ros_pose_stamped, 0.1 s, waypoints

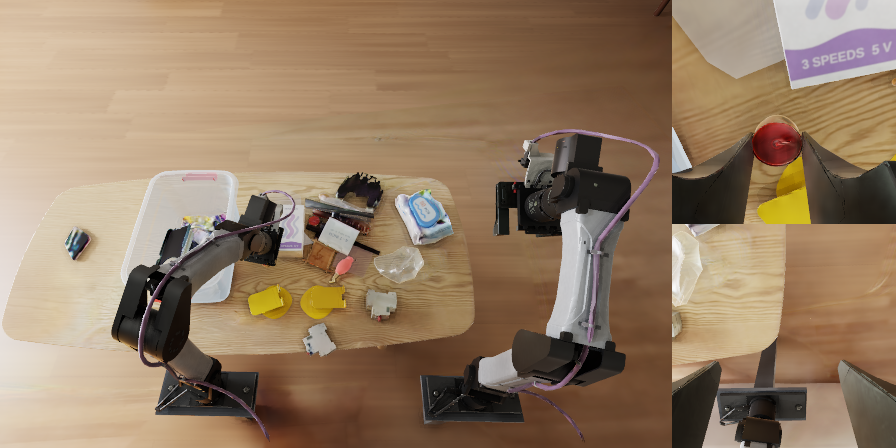R 278 -361 302, 45 -1 -89, -1 -100 0, 87. L 323 205 58, 42 -7 -90, -18 -98 -1, 35. Camera -129 11 961, 53 1 -85, 2 -100 0
right_pose: {position: {x: 0.2777, y: -0.3605, z: 0.3020}, orientation: {x: 0.973, y: -0.003, z: 0.233, w: 0.002}}
right_gripper: {position: 0.0870}
left_pose: {position: {x: 0.3231, y: 0.2048, z: 0.0584}, orientation: {x: 0.971, y: -0.090, z: 0.219, w: 0.014}}
left_gripper: {position: 0.0348}

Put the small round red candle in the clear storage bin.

right_pose: {position: {x: 0.2776, y: -0.3603, z: 0.3021}, orientation: {x: 0.972, y: -0.003, z: 0.233, w: 0.002}}
left_pose: {position: {x: 0.3311, y: 0.1992, z: 0.0783}, orientation: {x: 0.965, y: -0.089, z: 0.245, w: 0.021}}
left_gripper: {position: 0.0000}
